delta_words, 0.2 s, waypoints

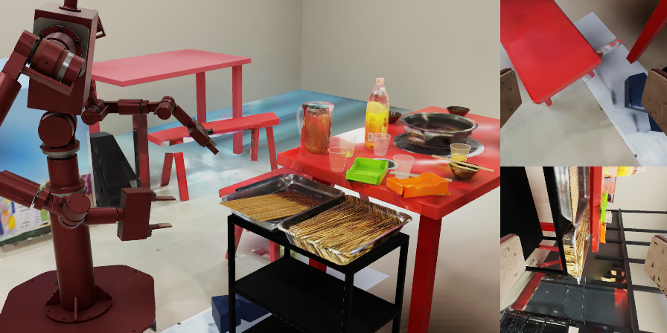R -237 700 1536, 84 18 52, 15 -98 9, 74. L -157 787 2396, 65 74 15, 17 4 -98, 74. Base. Camera 851, 0 34 94, 100 0 0

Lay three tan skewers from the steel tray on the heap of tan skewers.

R right 0 tipaway 0 L right 0 tipaway 0 B507493509
